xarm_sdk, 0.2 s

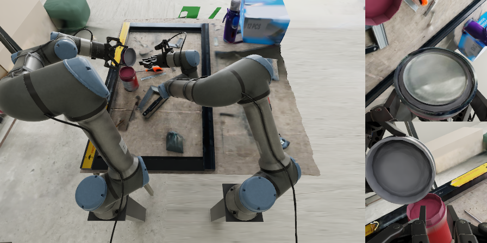R 683 191 206, 30 88 -36, 88 -40 -26, 28. L 655 260 267, 25 -84 -48, 73 -16 66, 85. Camera -129 -24 961, 50 0 -86, 1 -100 1
right.set_servo_cartesian([682.5, 190.8, 206.4, -144.2, -63.5, 32.4])
right.set_gripper_position(271)
left.set_servo_cartesian([655.5, 259.7, 267.0, 125.8, 35.4, 39.0])
left.set_gripper_position(822)

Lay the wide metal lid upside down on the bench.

right.set_servo_cartesian([688.2, 187.1, 241.8, -134.7, -64.2, 21.9])
right.set_gripper_position(272)
left.set_servo_cartesian([655.4, 258.3, 268.0, 124.9, 41.3, 40.5])
left.set_gripper_position(681)
